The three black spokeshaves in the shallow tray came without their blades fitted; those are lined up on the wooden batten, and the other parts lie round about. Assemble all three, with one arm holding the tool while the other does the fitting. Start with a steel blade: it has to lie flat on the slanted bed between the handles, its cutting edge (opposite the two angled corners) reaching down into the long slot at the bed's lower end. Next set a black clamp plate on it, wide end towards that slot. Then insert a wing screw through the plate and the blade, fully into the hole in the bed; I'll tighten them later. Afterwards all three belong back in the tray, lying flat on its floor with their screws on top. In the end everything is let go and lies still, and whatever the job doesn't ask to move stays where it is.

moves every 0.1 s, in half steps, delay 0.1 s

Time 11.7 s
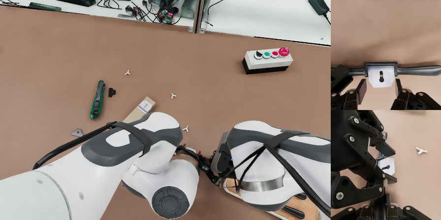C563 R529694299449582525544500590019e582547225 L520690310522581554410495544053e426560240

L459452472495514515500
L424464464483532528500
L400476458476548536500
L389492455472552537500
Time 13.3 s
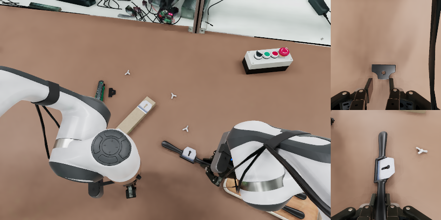C563 R529695299449582525544500590019e582547225 L470692287499600500487500599031e387545279

L499482504
L500504489
L505500493
L498500506
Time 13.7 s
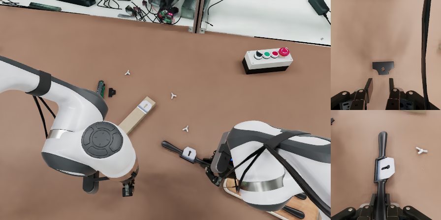C563 R529695299449582525544500590019e582547225 L470689287501600500489500599031e380546285

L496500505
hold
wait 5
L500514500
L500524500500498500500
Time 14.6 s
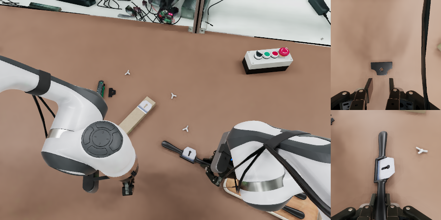C563 R529695299449582525544500590019e582547225 L470690287500600500489500599031e380547286

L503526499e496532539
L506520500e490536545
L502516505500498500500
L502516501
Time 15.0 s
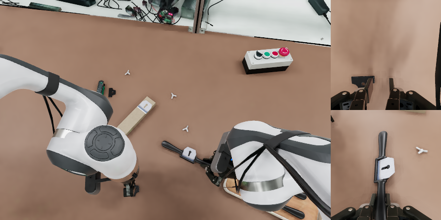C563 R529695299449582525544500590019e582547225 L470695287500600500488500599031e379551291

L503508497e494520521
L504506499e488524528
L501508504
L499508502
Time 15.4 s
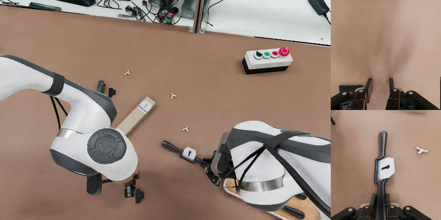C563 R529695299449582525544500590019e582547225 L470696287500600500487500599031e379554294

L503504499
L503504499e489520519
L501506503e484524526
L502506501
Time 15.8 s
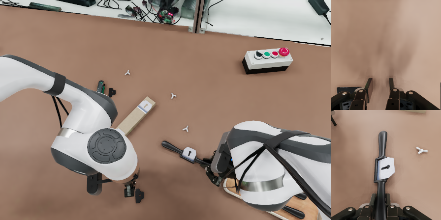C563 R529695299449582525544500590019e582547225 L470697287500600501488499599031e378556296

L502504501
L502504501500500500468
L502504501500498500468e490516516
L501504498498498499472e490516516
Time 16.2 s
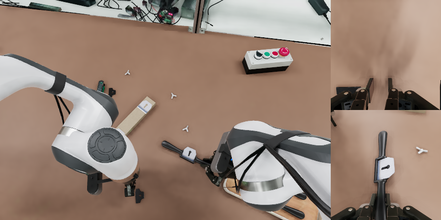C563 R529695299449582525544500590019e582548225 L470697287500600501487499599018e376558298

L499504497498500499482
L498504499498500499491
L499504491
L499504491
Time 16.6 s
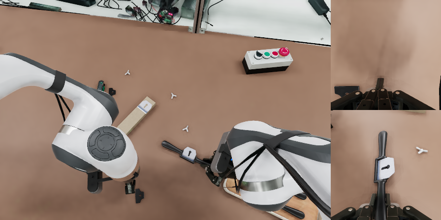C563 R529695299449582525544500590019e582548225 L470697288501600501487499599000e375559299

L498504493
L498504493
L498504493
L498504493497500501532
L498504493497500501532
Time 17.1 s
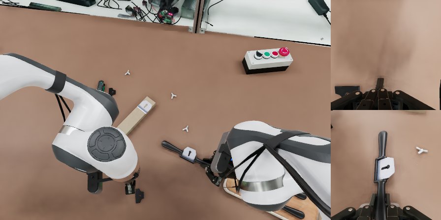C563 R529695299449582525544500590019e582548225 L470697288501600500487500599003e375559299

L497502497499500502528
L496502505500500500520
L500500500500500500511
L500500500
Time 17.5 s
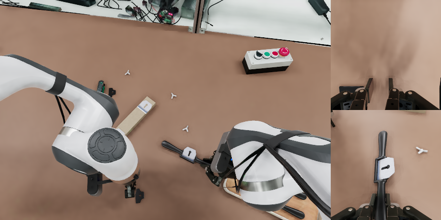C563 R529695299449582525544500590019e582548225 L470697286500600499487501599032e376559299

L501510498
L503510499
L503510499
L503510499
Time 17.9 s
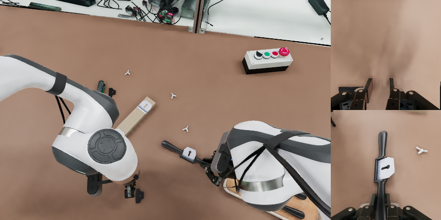C563 R529695299449582525544500590019e582548225 L470697286500600500487500599032e376559298

L503508499
L503496497
L503482497
L521472478
L535466462e508508503
L548476445501502503500e529518508
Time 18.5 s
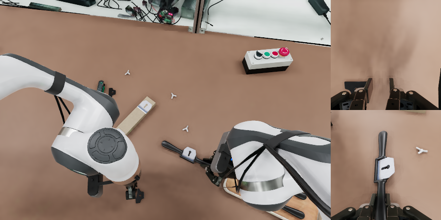C563 R529695299449582525544500590019e582548225 L473693282501600499488501599032e377559298

L555486443500504500500
L538496467
L517498487
hold
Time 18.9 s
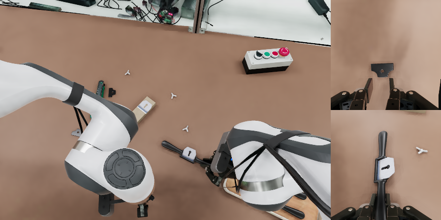C563 R529695299449582525544500590019e582548225 L481692274501600499490501599032e382561298

hold
hold
hold
hold
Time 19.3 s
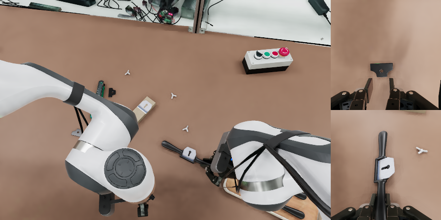C563 R529695299449582525544500590019e582548225 L481691274501600499490501599032e382561298

hold
hold
hold
hold
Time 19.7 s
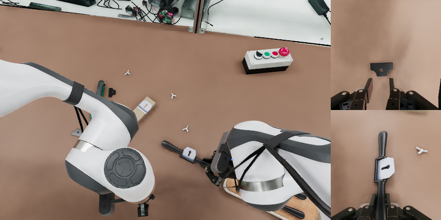C563 R529695299449582525544500590019e582548225 L481691274501600499490501599032e382562299

hold
L500510500500498500500
L500518500
L501522498500498500500
L504514499
L504510501500498500500
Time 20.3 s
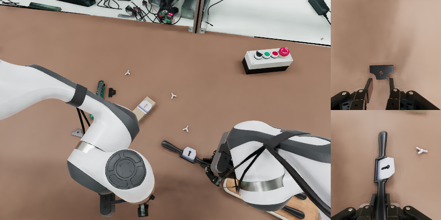C563 R529695299449582525544500590019e582548225 L481694274501600499488501599032e383563300

L502512501
L501514498
L503510499e501514509
L504506501e499512508
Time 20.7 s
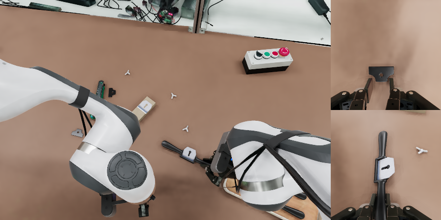C563 R529695299449582525544500590019e582548225 L481696274501600499487501599032e384564300

L502504501
L500502500
L500502500
L500502500500500500468
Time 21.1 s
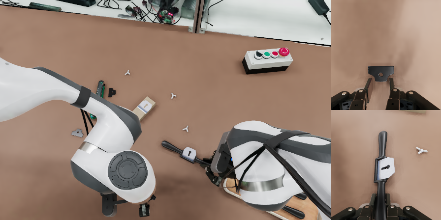C563 R529695299449582525544500590019e582548225 L481697274501600499487501599032e384566301

L500502500500500500468
L499502497500500500472
L499502497500500500478
L499502497500500500478
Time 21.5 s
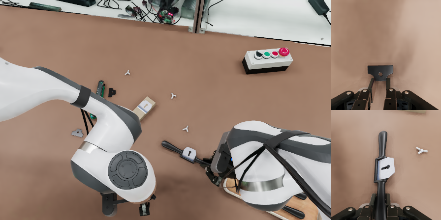C563 R529695299449582525544500590019e582548225 L481697274501600499487501599022e384565301

L499502497500500500478
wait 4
L498486499
L498470499
L510446512505492498490
L520432526510484497490
L550442550521464489490
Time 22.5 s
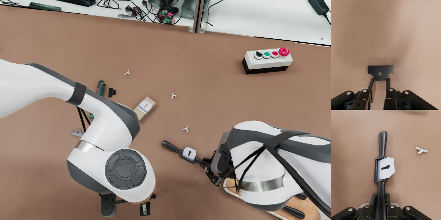C563 R529695299449582525544500590019e582548225 L483689276503600502481498598022e384561298

L571456568530448483490
L593476585535440472490
L598488587535436468490
L602504594533436461490
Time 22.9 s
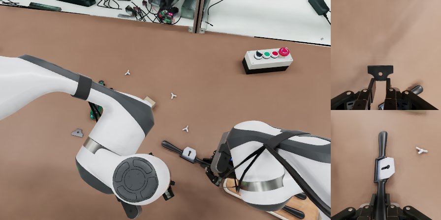C563 R529695299449582525544500590019e582548225 L500682292513595528440485579022e392557290

L600512594531438456490
L585524576523452459490
L569530561519462466490
L540518538509478482490
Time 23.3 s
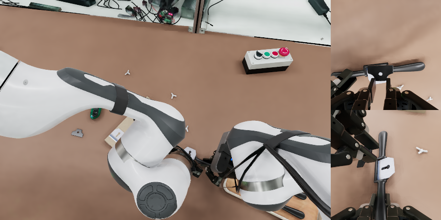C563 R529695299449582525544500590019e582548225 L516687307523583550413495549022e403562288

L520502520507492492490
L504490506
L500492506
L499496502
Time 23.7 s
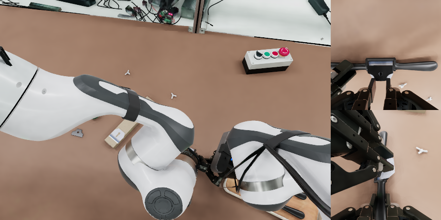C563 R529695299449582525544500590019e582548225 L518688309524581553411497546022e407566288

L502494505
L501494503
hold
hold
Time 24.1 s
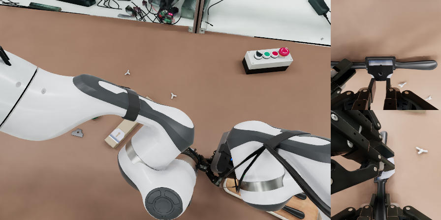C563 R529695299449582525544500590019e582547225 L519687310525581553411497546022e407565288

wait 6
L502504501497500501490
L502508501
L504512501
L506514502
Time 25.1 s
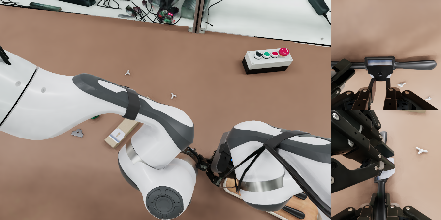C563 R529695299449582525544500590019e582547225 L518688310524582553411497545022e407566288

L505512504
L505512504
L506510502
L506506500
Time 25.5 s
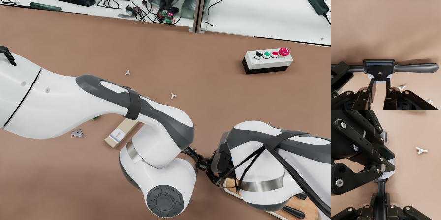C563 R529695299449582525544500590019e582547225 L519690310524582553411496546022e407567289

L504502499
L503502499
hold
hold
hold
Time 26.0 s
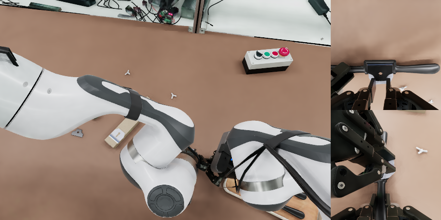C563 R529695299449582525544500590019e582547225 L519690310524582553411497546022e407568289

hold
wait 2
L500500500498500499514
L500500500498500499509
L500500500499500502509
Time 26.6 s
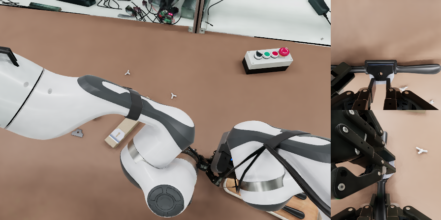C563 R529695299449582525544500590019e582547225 L519690310524582552411498546028e408568289

hold
L498486493
L495470490
L486458503488498504500
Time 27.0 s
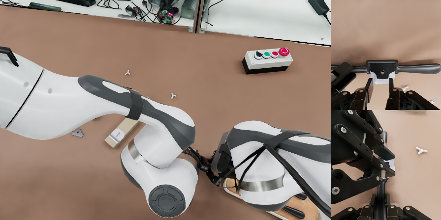C563 R529695299449582525544500590019e582547225 L520688309524582552411497546031e406567290

L482458519478498509500
L481488557455498520500
L489506547462500516500
L493524559448498521500
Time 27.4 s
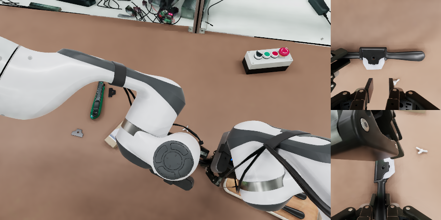C563 R529695299449582525544500590019e582547225 L516684318515594531410499544031e401569295

L492530552449496524500
L493530568444498526500
L497524544470500513500
L507510505488502504500
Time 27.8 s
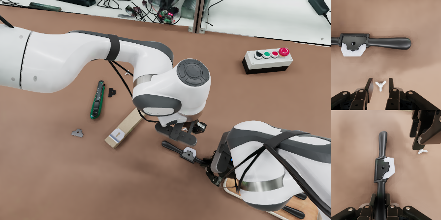C563 R529695299449582525544500590019e582547225 L513692330501600499409501542031e401583302

L507488492
L497492503
L495500502
hold
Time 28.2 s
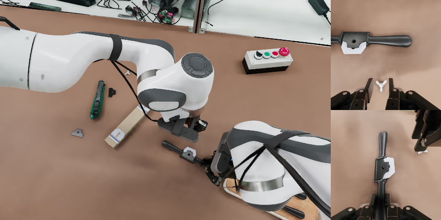C563 R529695299449582525544500590019e582547225 L514690329500600500409500543031e403585302

L501498496
hold
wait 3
L500512500
L502522501
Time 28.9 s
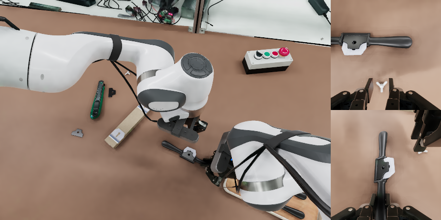C563 R529695299449582525544500590019e582547225 L514691328500600499410501543031e403586303

L504526501
L506516502
L505510504
L503510503
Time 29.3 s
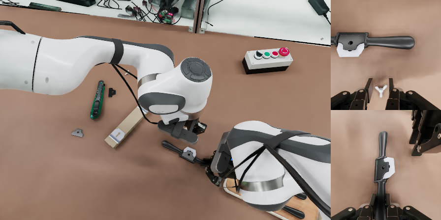C563 R529695299449582525544500590019e582547225 L514694328501600499410501543031e403588303

L504516501
L504512501
L503508503
L501506503
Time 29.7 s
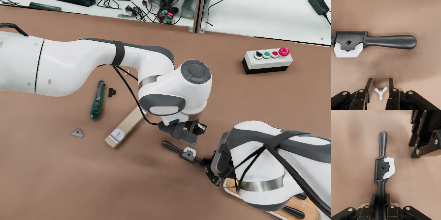C563 R529695299449582525544500590019e582547225 L514696328500600499410501543031e404588303

L502508501
L504508501
L504506501
L504506501
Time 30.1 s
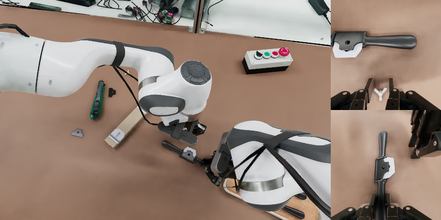C563 R529695299449582525544500590019e582547225 L514697329500600499410501543031e404589303

L502504501502500501469
L502504501502500501469
L503504499500500500473
L501504498500500500479
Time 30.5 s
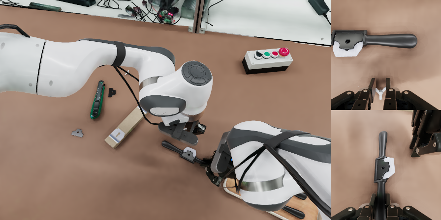C563 R529695299449582525544500590019e582547225 L515697329500600500410500543021e404588303

L500504500500500500479
L500504500500500500479
L500504500
L500504500
L500504500
L500504500
L500488500
L500472500
L498442493486494497490
L492418487474490495490
L487424472442478490490
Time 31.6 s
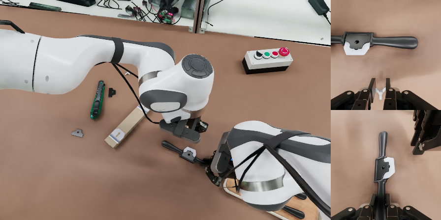C563 R529695299449582525544500590019e582547225 L515688327503600491408506538021e401590304

L485442454418468485490
L489466447403468486490
L489476449403470492490
L499486457430482498490
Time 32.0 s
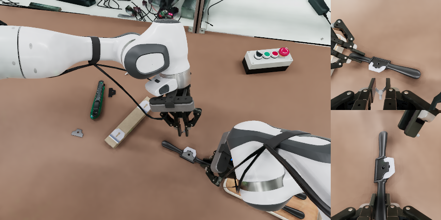C563 R529695299449582525544500590019e582547225 L512680317520574435404527502021e394599310

L504494478458490500490
L504490489485498501490
L499486497e508490496
L497490501e503484499
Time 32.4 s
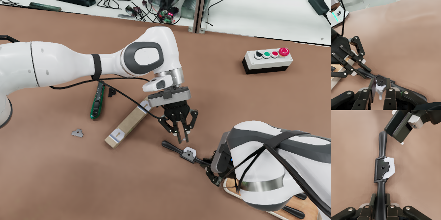C563 R529695299449582525544500590019e582547225 L512680314523560424404527493021e395609311

L498490499
L501494498
L501496498
L500496500
hold
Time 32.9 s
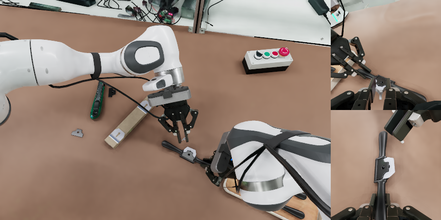C563 R529695299449582525544500590019e582547225 L512680314523561424404527493021e395608311

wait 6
L500504494
L503508486
L508516473
L512522466
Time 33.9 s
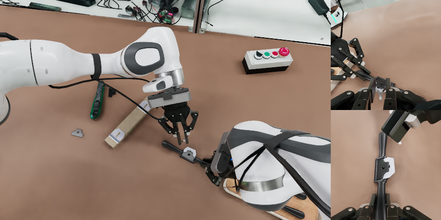C563 R529695299449582525544500590019e582547225 L513681311522561424404527494021e394607311

L509516476
L507512481e497488501
L506510483500496500490e498486499
L508512477
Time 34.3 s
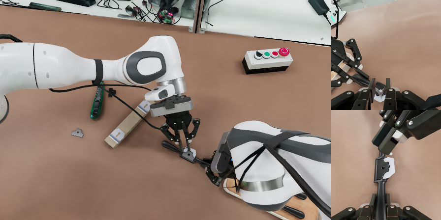C563 R529695299449582525544500590019e582547225 L514684306523561424404527493021e394607311

L509510482
L504508489
L503508491
L505508487
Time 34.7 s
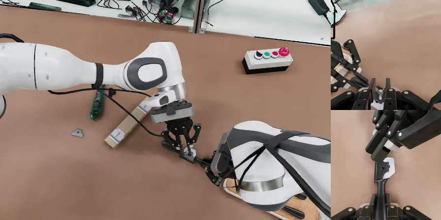C563 R529695299449582525544500590019e582548225 L515685303523561424404527493021e393606311

L506508489
L506508496
L505510498e510496495
L504508499e510494495
